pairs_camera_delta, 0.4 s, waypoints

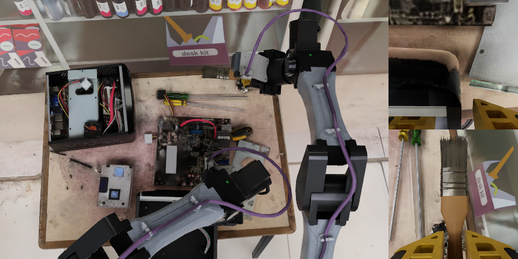R 123 -128 1079, -62 -2 79, 9 -99 4, 13. L 47 185 1012, -1 30 95, 100 3 0, 28. Camera 1053, 0 -33 -95

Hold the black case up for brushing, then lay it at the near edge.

R: position x=+0 y=+0 z=+0 grip=-13 | L: position x=-7 y=-24 z=-51 rotation rx=+0.3 ry=+1.3 rz=-0.6 grip=+1
